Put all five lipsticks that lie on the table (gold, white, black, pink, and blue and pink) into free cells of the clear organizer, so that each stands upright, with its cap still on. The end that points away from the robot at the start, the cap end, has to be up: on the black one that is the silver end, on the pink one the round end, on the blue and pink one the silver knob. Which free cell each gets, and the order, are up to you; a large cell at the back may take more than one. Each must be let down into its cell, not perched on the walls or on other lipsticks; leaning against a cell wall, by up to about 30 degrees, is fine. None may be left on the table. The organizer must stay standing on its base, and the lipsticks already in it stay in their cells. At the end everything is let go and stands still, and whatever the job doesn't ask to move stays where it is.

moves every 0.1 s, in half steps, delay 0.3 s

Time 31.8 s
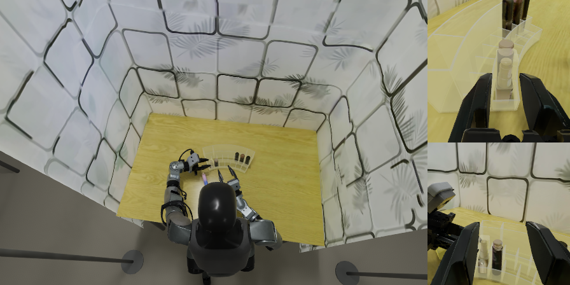C562 R507758359457486589590497543044e557757283 L491778373591531527529500404026e452748316

R504530483439466458500 L432478524488430514500
R507532480439468454500 L445476523487426516500
R510534478440470449500 L455478517485428517500
R515534479441472447500 L456480514485430517500
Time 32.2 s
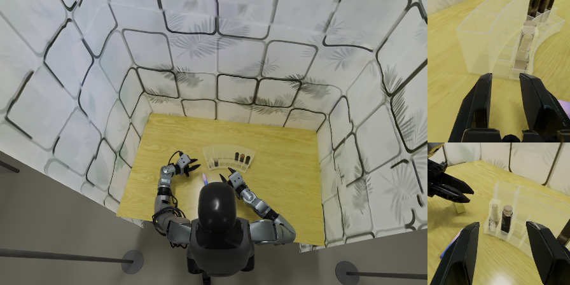C562 R508764357440532573577497564044e568748292 L476777375576540551557498418026e443751306

R519536479443476442500 L463486509487444514500
R524538479444478439500 L469492504488456512500
R525540477447480436500 L477496501492474508500
R529540477448482433500 L489496500496488502500
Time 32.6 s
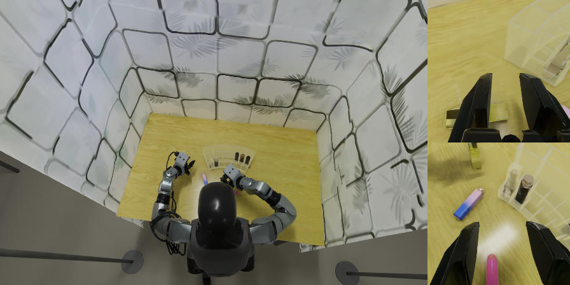C562 R508768354445570546562497579044e566739310 L470774378546551572585500447026e441753301

R529538477452484431500e424410571 L492498501
R531538476454486428500 L496498502
R528546473459490433500 L496496502
R529548477466492434500 L496498502
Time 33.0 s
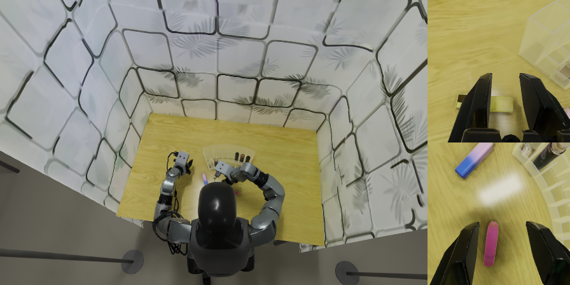C562 R510773352470593520550498587044e555730324 L467774378537556574589501455026e443754302

R535542490479498444500
R527536497488500455500
R523518508496506476500
R513500516502506490500
